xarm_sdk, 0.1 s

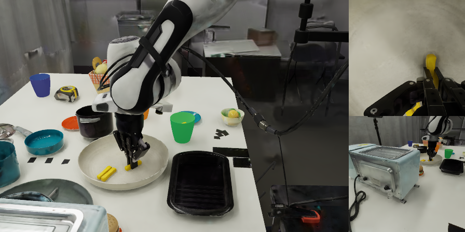R 561 -309 21, 0 0 -100, -73 69 0, 9. Camera 413 460 566, 4 -89 -46, -100 -4 0
arm.set_servo_cartesian([561.0, -309.1, 20.6, 179.8, 0.0, -133.3])
arm.set_gripper_position(85)

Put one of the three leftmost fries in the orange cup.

arm.set_servo_cartesian([559.6, -308.7, 21.7, 179.7, 0.0, -133.3])
arm.set_gripper_position(0)
